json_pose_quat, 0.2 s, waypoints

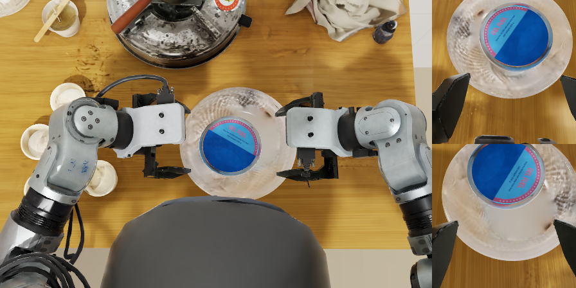R 228 -80 82, -3 69 -72, 100 3 -2, 82. L 224 64 85, 3 -71 -71, -100 -5 1, 82. Camera 105 13 774, 17 1 -99, 4 -100 0
{"right": {"position": [0.228, -0.080, 0.082], "rotation": [0.274, -0.647, -0.664, -0.255], "gripper": 0.082}, "left": {"position": [0.224, 0.064, 0.085], "rotation": [0.267, 0.671, -0.635, 0.274], "gripper": 0.082}}

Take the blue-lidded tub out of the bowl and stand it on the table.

{"right": {"position": [0.230, -0.076, 0.085], "rotation": [0.279, -0.643, -0.662, -0.267]}, "left": {"position": [0.226, 0.063, 0.086], "rotation": [0.265, 0.665, -0.641, 0.276]}}
